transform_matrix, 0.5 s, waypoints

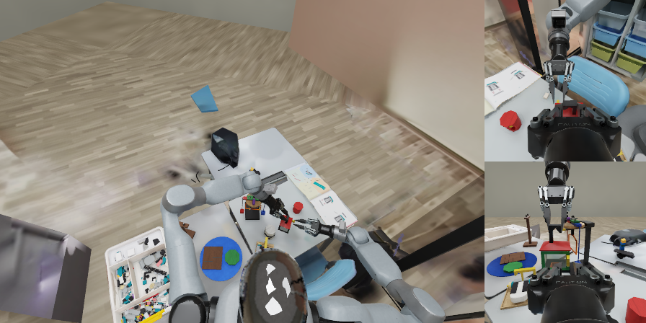R 456 -211 183, 33 91 -25, 94 -34 0, 24. L 449 -153 246, -24 -67 -71, -94 34 0, 27. Camera -56 63 1292, 64 2 -77, 5 -100 1
right matrix: 0.090 0.941 0.327 0.456 0.238 -0.339 0.910 -0.211 0.967 -0.004 -0.254 0.183; gripper: 0.024
left matrix: -0.239 -0.940 -0.242 0.449 -0.665 0.340 -0.665 -0.153 0.708 0.001 -0.706 0.246; gripper: 0.027

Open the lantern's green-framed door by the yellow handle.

right matrix: 0.086 0.941 0.327 0.458 0.236 -0.338 0.911 -0.205 0.968 -0.002 -0.252 0.183; gripper: 0.003
left matrix: -0.239 -0.941 -0.241 0.449 -0.665 0.339 -0.665 -0.153 0.707 0.002 -0.707 0.246; gripper: 0.000
